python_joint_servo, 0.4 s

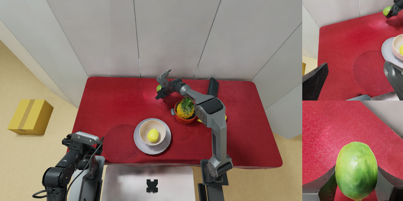R joints 29 126 -88 0 29 -18, 463 -60 76, 40 25 -88, 68 -73 10, 53. L joints 3 0 -27 -9 68 15, 100 271 256, 80 -12 -58, -22 -97 -10, 100. Camera -118 -4 962, 50 2 -87, 3 -100 0
right.servo_j([0.502, 2.192, -1.541, 0.007, 0.505, -0.314])
right.gripper.move(0.053)
left.servo_j([0.052, 0.002, -0.473, -0.161, 1.178, 0.257])
left.gripper.move(0.100)

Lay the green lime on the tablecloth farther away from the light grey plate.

right.servo_j([0.386, 2.186, -1.528, -0.031, 0.489, -0.247])
right.gripper.move(0.011)
